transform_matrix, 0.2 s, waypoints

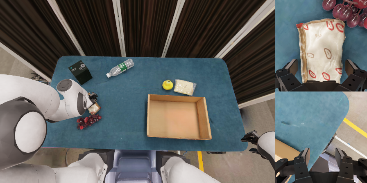R 155 -561 206, 0 0 -100, -83 -55 0, 46. L 380 325 24, 1 0 -100, -68 73 -1, 85. Camera 162 -10 865, 36 1 -93, 4 -100 1
right matrix: 0.550 -0.835 -0.003 0.155 -0.835 -0.551 0.004 -0.561 -0.005 0.000 -1.000 0.206; gripper: 0.046
left matrix: -0.733 -0.680 0.011 0.380 -0.681 0.733 0.000 0.325 -0.008 -0.007 -1.000 0.024; gripper: 0.085

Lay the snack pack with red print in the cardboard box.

right matrix: 0.551 -0.835 -0.003 0.155 -0.835 -0.551 0.004 -0.561 -0.005 0.000 -1.000 0.206
left matrix: -0.734 -0.679 0.002 0.384 -0.679 0.734 0.002 0.325 -0.003 0.000 -1.000 0.016
